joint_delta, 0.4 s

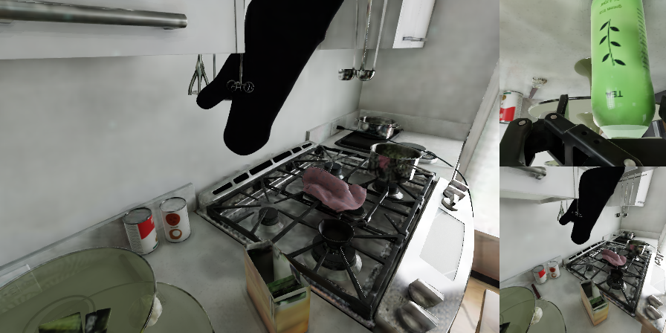R joints -18 -35 78 -145 -21 176 66, 327 492 148, 71 28 -65, -39 92 -3, 88. Camera 274 561 503, 65 -62 -43, -69 -72 -1

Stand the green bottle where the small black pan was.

R404507575536495536507500
